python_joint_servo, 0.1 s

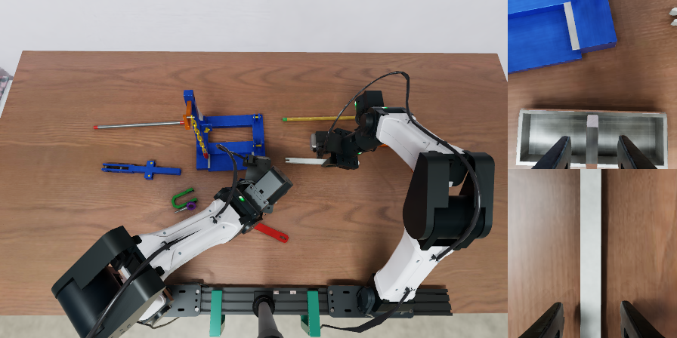R joints 1 117 76 -48 -26 -88, 368 -175 30, 2 43 -90, 100 -2 1, 37. L joints -50 94 49 -20 -19 -36, 273 23 56, 51 -8 -86, -15 -99 1, 30. Camera 60 34 796, 34 -1 -94, 0 -100 1
right.servo_j([0.017, 2.046, 1.324, -0.830, -0.447, -1.534])
right.gripper.move(0.037)
left.servo_j([-0.867, 1.634, 0.857, -0.356, -0.331, -0.631])
left.gripper.move(0.030)

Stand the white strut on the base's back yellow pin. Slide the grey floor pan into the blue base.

right.servo_j([0.023, 2.055, 1.309, -0.802, -0.447, -1.510])
right.gripper.move(0.036)
left.servo_j([-0.861, 1.672, 0.844, -0.320, -0.325, -0.612])
